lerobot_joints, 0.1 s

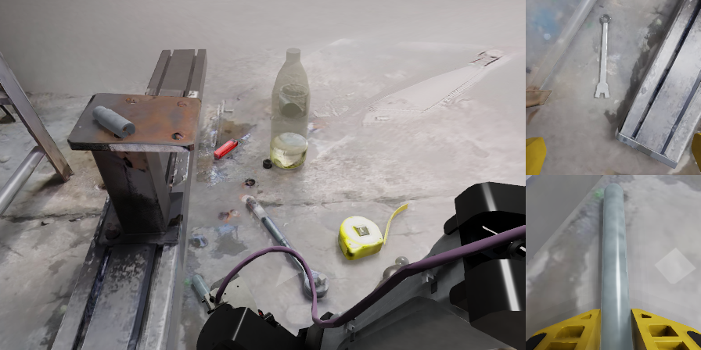R joints 40 97 28 20 28 27, 313 -68 15, 75 2 -66, 4 -100 1, 19. L joints 12 77 98 -84 6 11, 273 271 312, 47 -1 -88, 0 -100 0, 94. Camera 65 29 559, 64 -41 -65, -54 -84 0
{"right_j1.pos": 39.9, "right_j2.pos": 96.7, "right_j3.pos": 28.4, "right_j4.pos": 20.3, "right_j5.pos": 27.9, "right_j6.pos": 26.8, "right_grip.pos": 20, "left_j1.pos": 12.1, "left_j2.pos": 77.0, "left_j3.pos": 98.2, "left_j4.pos": -84.1, "left_j5.pos": 6.0, "left_j6.pos": 10.9, "left_grip.pos": 100}

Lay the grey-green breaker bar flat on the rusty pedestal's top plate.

{"right_j1.pos": 40.1, "right_j2.pos": 92.8, "right_j3.pos": 30.3, "right_j4.pos": 14.3, "right_j5.pos": 28.6, "right_j6.pos": 27.2, "right_grip.pos": 0, "left_j1.pos": 12.1, "left_j2.pos": 77.0, "left_j3.pos": 98.2, "left_j4.pos": -84.1, "left_j5.pos": 6.0, "left_j6.pos": 10.9, "left_grip.pos": 100}
